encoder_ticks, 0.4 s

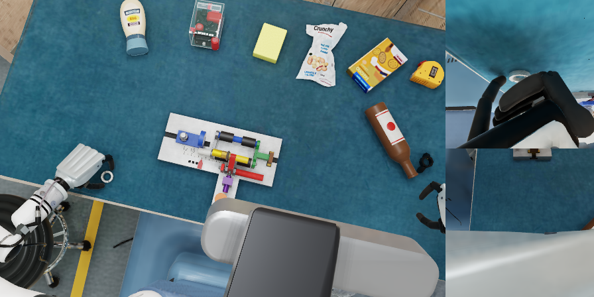R joints 3 -39 25 -105 -86 39 20, 335 -420 191, 4 57 -82, 100 -6 1, 29, tips -31 79 135, -35 123 134, -30 80 72, -46 83 67, -64 89 60. L joints -11 -78 -3 -72 105 56 -13, 272 337 12, -15 -63 -76, 97 -24 0, 40, tips 35 72 136, 39 128 134, 32 81 71, 49 85 65, 65 90 57. Camera 194 1 1125, 19 4 -98, 20 -98 0
2087,1599,2337,853,1073,2487,2275,29,-31,79,135,-35,123,134,-30,80,72,-46,83,67,-64,89,60,1920,1160,2018,1225,3238,2687,1897,40,35,72,136,39,128,134,32,81,71,49,85,65,65,90,57

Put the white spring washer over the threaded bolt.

2087,1599,2337,853,1073,2487,2275,30,-31,80,135,-35,123,134,-30,80,72,-46,83,67,-64,89,60,1918,1156,2022,1232,3239,2690,1894,37,35,72,136,39,128,134,32,81,71,49,85,65,65,90,57
